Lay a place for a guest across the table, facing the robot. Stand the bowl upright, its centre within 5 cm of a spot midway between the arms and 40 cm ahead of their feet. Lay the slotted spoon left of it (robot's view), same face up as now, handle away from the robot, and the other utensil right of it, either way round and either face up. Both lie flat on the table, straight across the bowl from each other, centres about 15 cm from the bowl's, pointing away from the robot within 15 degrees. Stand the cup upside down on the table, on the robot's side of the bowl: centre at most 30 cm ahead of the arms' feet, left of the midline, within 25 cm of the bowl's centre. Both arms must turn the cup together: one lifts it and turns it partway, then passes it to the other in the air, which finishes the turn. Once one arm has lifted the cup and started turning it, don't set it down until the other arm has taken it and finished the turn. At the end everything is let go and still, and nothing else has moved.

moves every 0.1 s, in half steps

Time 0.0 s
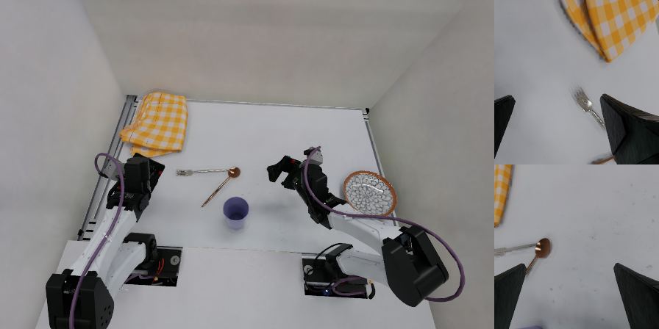C558 R533700369469534589583555508096 L417705363464558573549445568096

R492502500504492498460
R484502499508484496460
R472504498512470491460
R462500498517458487484
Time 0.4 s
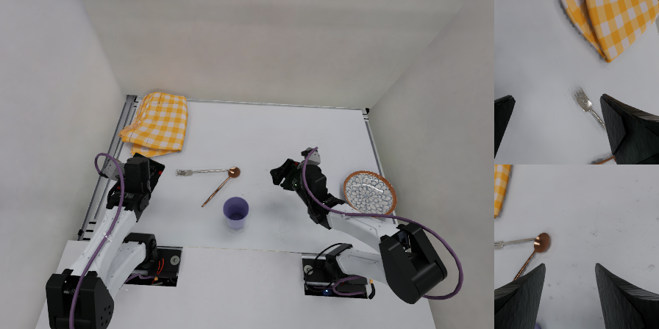C558 R531702368464535586584553514050 L417705363464558573549445568096

R454494501523450487489
R450492501529446486500
R444488497531442486500
R442486497533440486500
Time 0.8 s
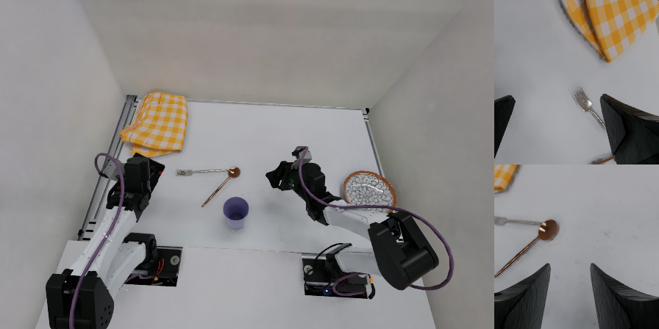C558 R525705368447533578582545536043 L417705363464558573549445568096

R442482495533440488500
R442478499535440488500
R440470501535440490500
R438462508539438490500
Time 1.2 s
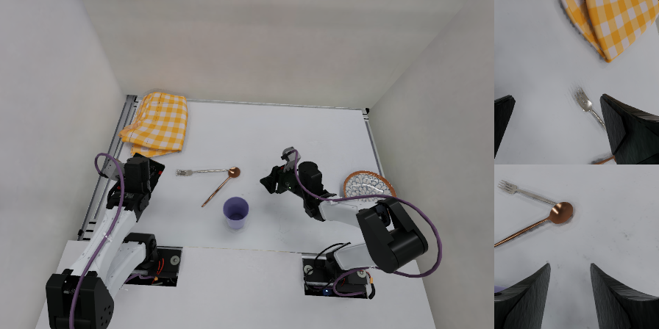C558 R520709366433534566574538556043 L417705363464558573549445568096

R438456510540438492500
R440462507540438492500
R442468503538438492500
R444474501535438490500
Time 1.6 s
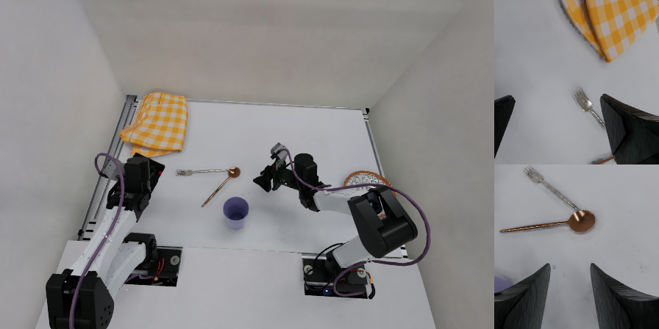C558 R511708366417530548555524580043 L417705363464558573549445568096

R446480499533438488500
R448484497531438488500
R448490493529438486500
R449496489527438486500
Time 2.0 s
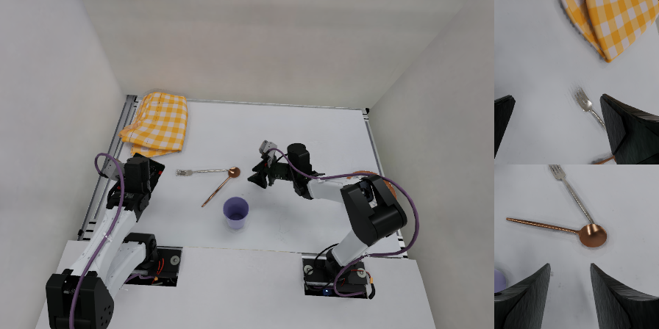C558 R505707368409531529534510593043 L417705363464558573549445568096

R451498487525438487500
R449498481525438487500
R446500475523436487500
R448502473523436487500
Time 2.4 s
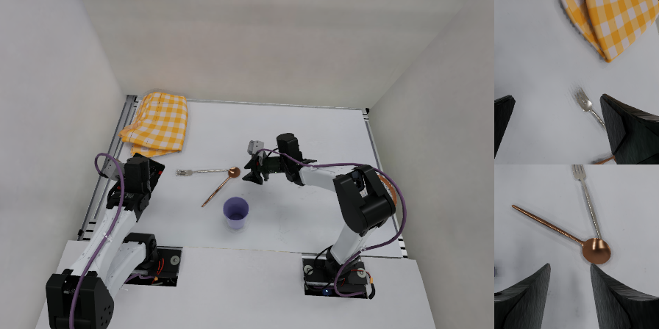C558 R498708369407536510510497599043 L417705363464558573549445568096

R450504473521436485500
R454506471519436485500
R456508468517436485500
R460508464515436487500
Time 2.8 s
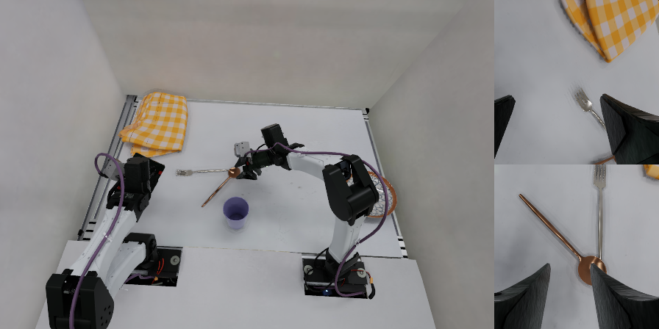C558 R491709369411544491483486597043 L417705363464558573549445568096

R464510462515438487500
R464508460513438487500
R464504458513438487500
R464504460511438485500
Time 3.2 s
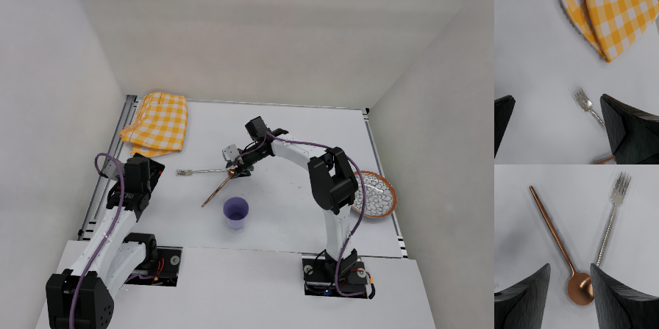C558 R485711369418552475459479589043 L417705363464558573549445568096

R470506458511440483500
R474512459511442481500
R482516459511446479500
R488518461509452481500
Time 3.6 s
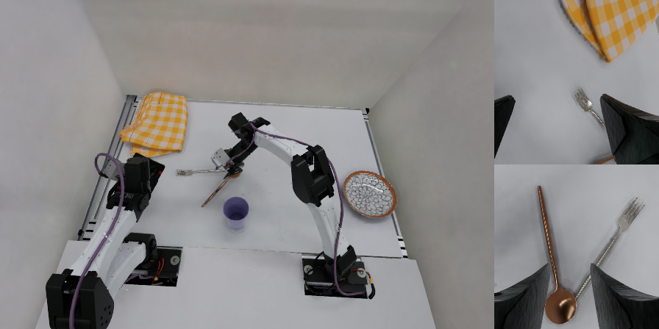C558 R477712368432561459434473570043 L417705363464558573549445568096

R500514462503464484500
R510514463497476488500
R512512469495484490500
R507510478496490494500
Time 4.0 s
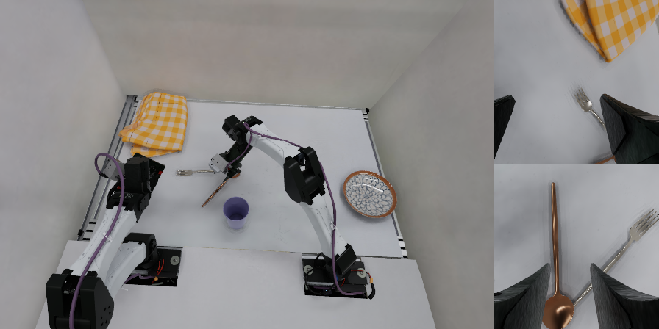C558 R477715366440565454426475562043 L417705363464558573549445568096

R501514482496492496500
R497516484496492496500
R497514482496492496500
R497508482496494498500
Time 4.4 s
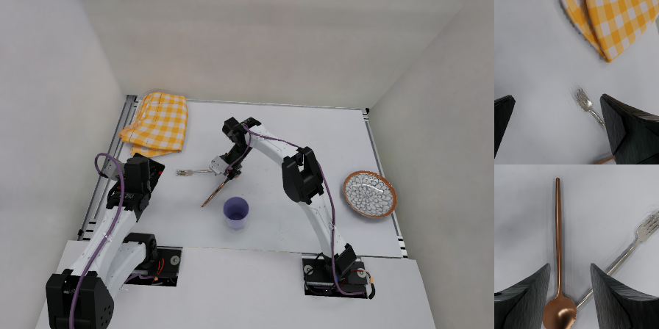C558 R478718366441566453424476561043 L417705363464558573549445568096

R497500482496494498500
R497494482496494500500
R497494484496496500500
R497494484
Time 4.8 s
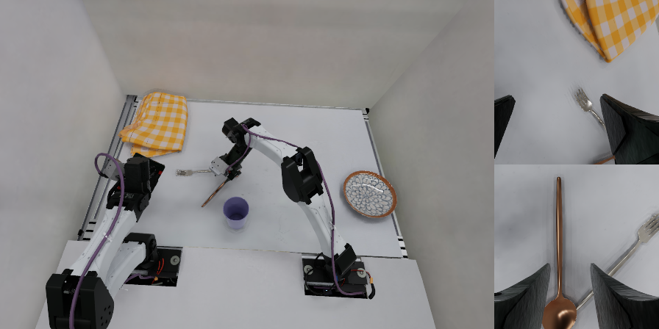C558 R478719366442566453424476560043 L417705363464558573549445568096

R497494484496496498500
R497494484
R497494486
R498496492
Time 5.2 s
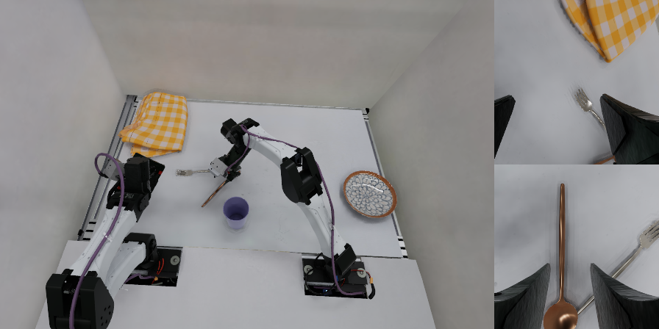C558 R477718364443566451422477559043 L417705363464558573549445568096

hold
hold
hold
hold
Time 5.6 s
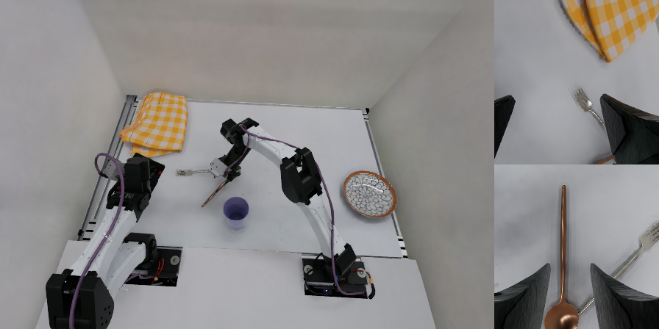C558 R477718363444566450422478559043 L417705363464558573549445568096

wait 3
R500518502500504502500
R500534502
R500538500498506502500
R500536500498506500500
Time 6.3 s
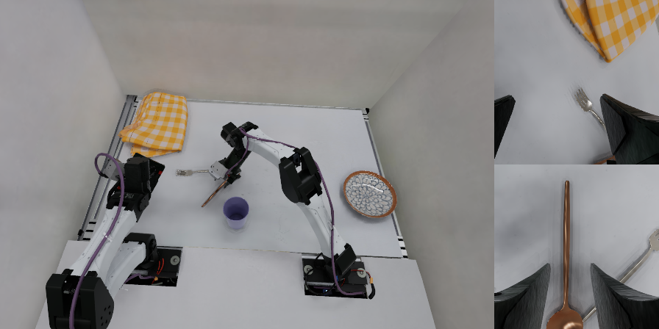C558 R477723363443566450422478559043 L417705363464558573549445568096

R498528504500506502500
R498526502
R502520500
R502518498
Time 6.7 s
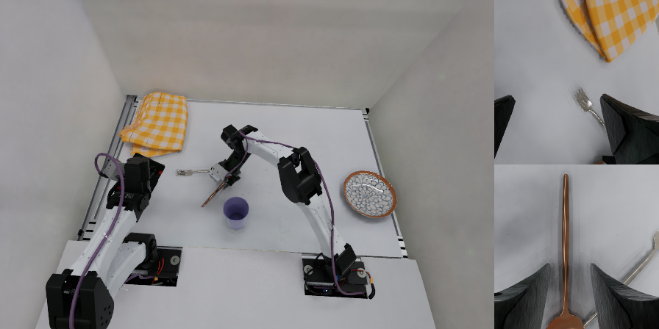C558 R477726364442566452423476559043 L417705363464558573549445568096

R504518498
R504520496496504498500
R506522496496504498500
R506524496496504498500
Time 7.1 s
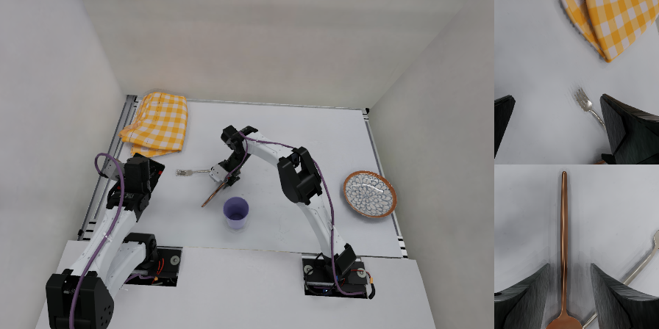C558 R476727364442566452423475559043 L417705363464558573549445568096

R506526494494504498500
R506522494494504498500
R506518496494504498500
R508518494494504496500
R508516494494504496500
R508516494494504496500
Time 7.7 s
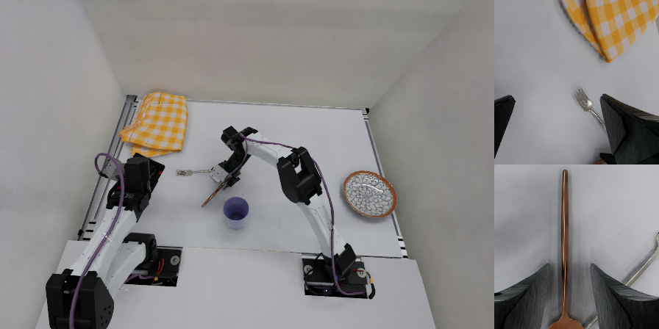C558 R476728364441566452423475559043 L417705363464558573549445568096

R508516494494504496500
R508516494496502496500
R508516494
R508516492500500492500
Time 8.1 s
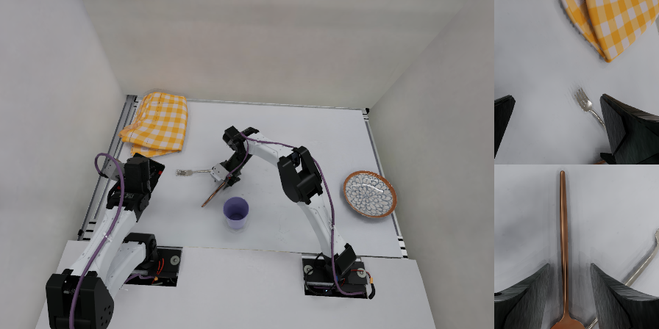C558 R477728364439563452425475561043 L417705363464558573549445568096

R508516492500500492500
R508516492502498492500
R508512492502498492500
R508508492502498492500
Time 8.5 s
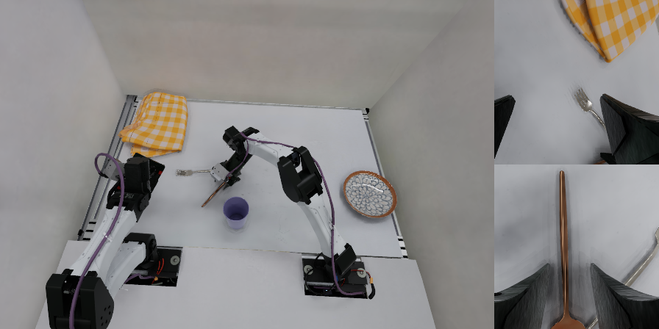C558 R477728364439563452425475562043 L417705363464558573549445568096

R508508492502498492460
R506508494502498494460
R504506496504498494471
R502504498504498494494
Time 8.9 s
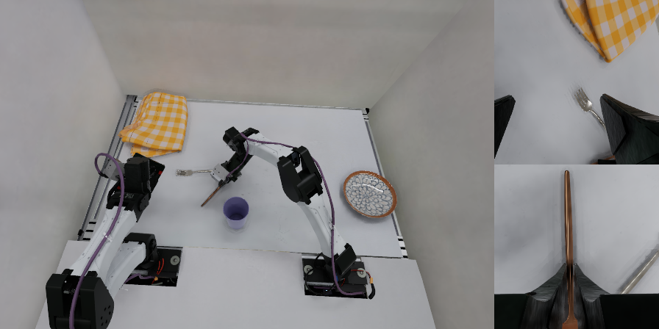C558 R477728364440563451425476562007 L417705363464558573549445568096

R502504496504498494494
R502504498504498494494
R502478498504498496494
R502454498504498496494
R502428498504498496494
R500402502
R498410506
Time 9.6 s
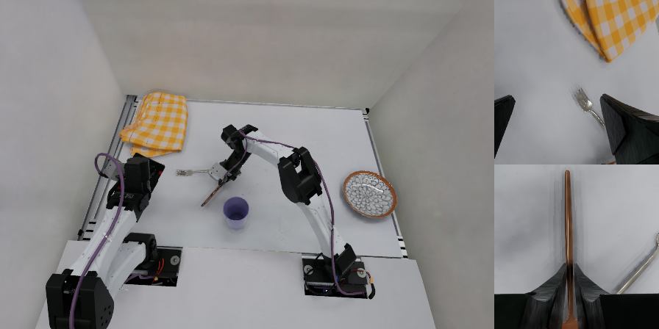C558 R477724363443566451424479561007 L417705363464558573549445568096

R500430504
R502452500
R500456502
R496454506504502506494
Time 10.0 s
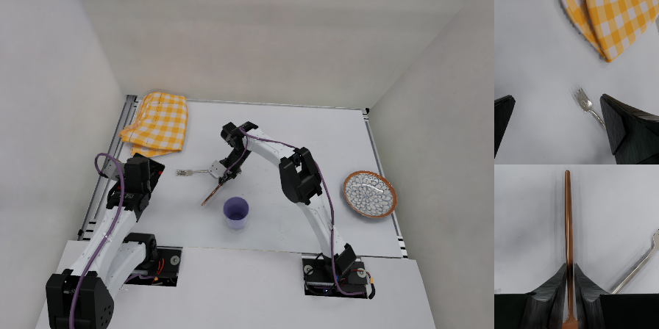C558 R478722362444566450423481561007 L417705363464558573549445568096

R494454506506500508494
R494454508506500508494
R494458508506500508494
R494468506504500506494
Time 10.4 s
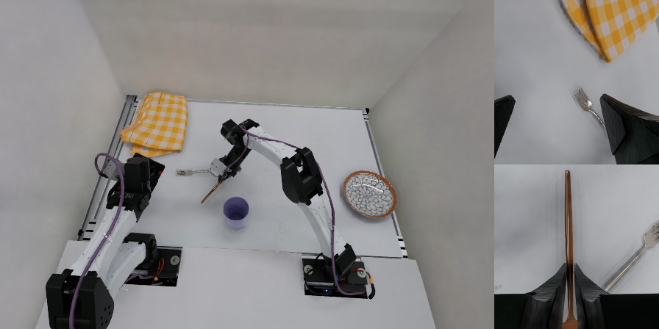C558 R477717363443566451424479561007 L417705363464558573549445568096

R496482504
hold
R500508498
R500510498
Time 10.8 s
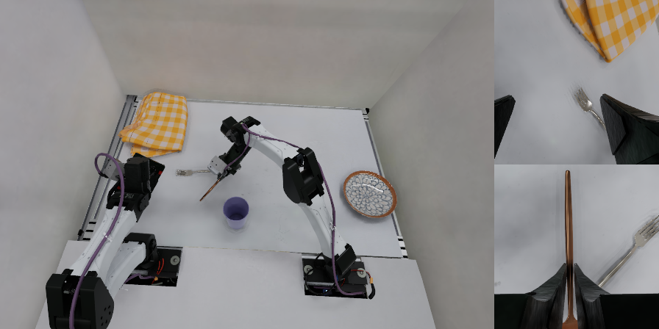C558 R477715364442566452424477561007 L417705363464558573549445568096

R500510500
R500510500
R500510498
R500510500
R500510500
R500510500
R500508498
R500508498
R500508500
R500508500
R500508500
R500506500
hold
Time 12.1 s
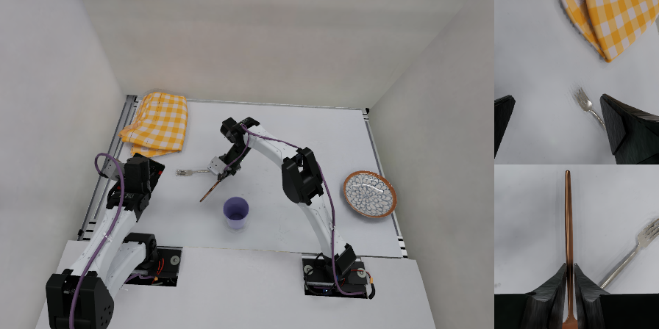C558 R477716363442566451424478561007 L417705363464558573549445568096

hold
hold
L506500504500510502460
L512502507502518506460
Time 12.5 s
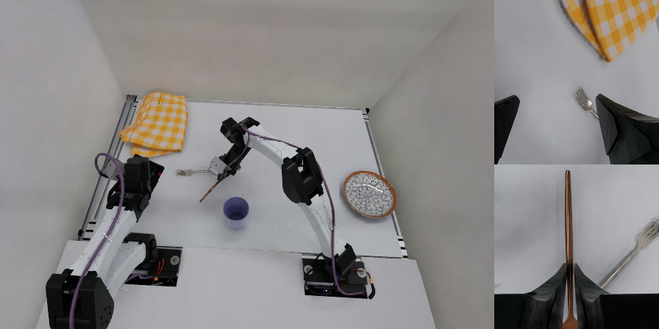C558 R477716363442565451424478561007 L417705363465558573550446567072

L523502511503532510460
L529504516505542514484
L535502520507552516488
L537498524511556517500
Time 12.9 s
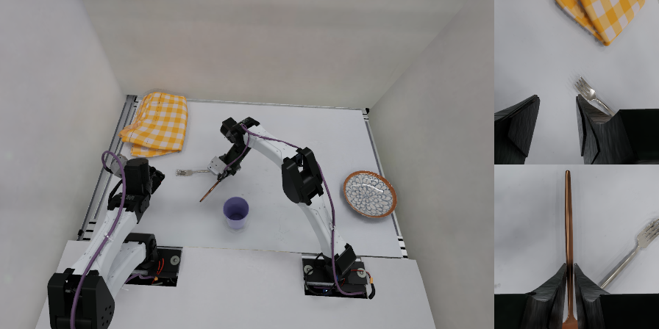C558 R477716363442565451424478561007 L421707363475558578564449558042

L540494526513560517500
L542494526513562517500
L544492528513564519500
L546492527513566519500
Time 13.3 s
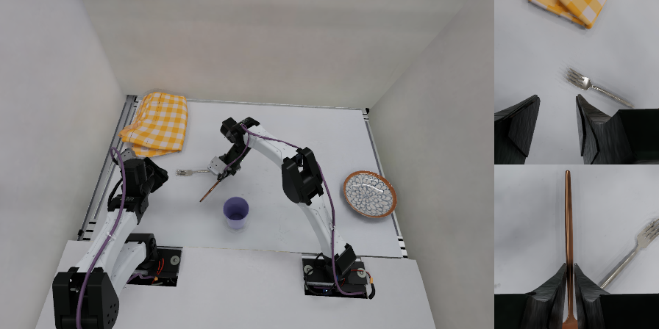C558 R477716363442565451424478561007 L425707366492554584580453537042

L548498525513566519500
L545496523513566517500
L547494523515566517500
L547492523515566517500
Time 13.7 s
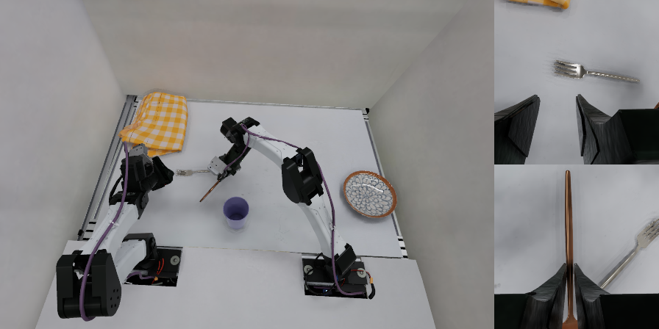C558 R477716363442565451424478561007 L431711368512555583591460514042

L548486525517566517500
L548478527521566517500
L546468533523566517500
L546462537525566517500
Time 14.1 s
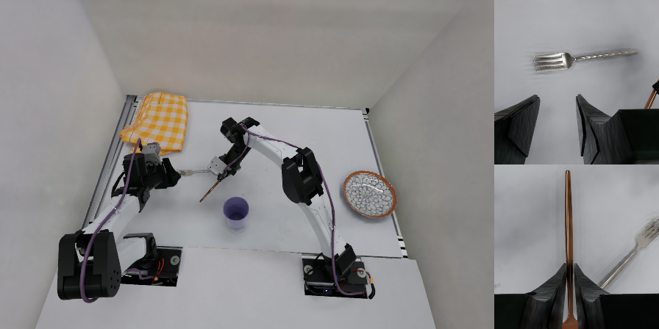C558 R477716363442565451424478561007 L437713369531556576593466487042

L544462538525566515500
L544468534525566515500
L546472529523568515500
L546476525521568515500
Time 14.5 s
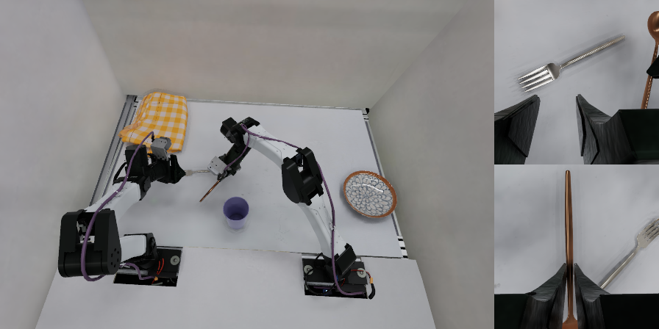C558 R477716363442565451424478561007 L441713373545556570589473463042

L547478521519568515500
L549484515515568513500
L551488511513568513500
L552490507511570511500
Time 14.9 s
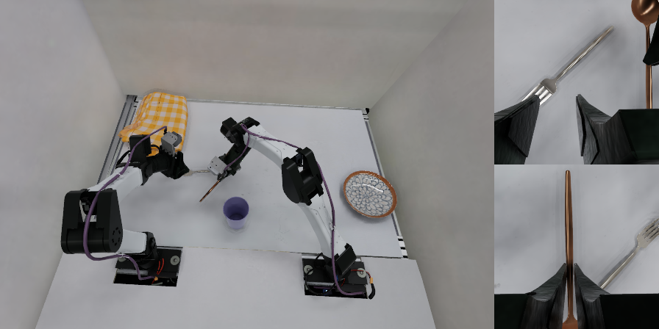C558 R477716363442565451424478561007 L446712377560557556575484436042

L550492505511568511500
L550494503511568511500
L550494499509568510500
L550494497507568510500
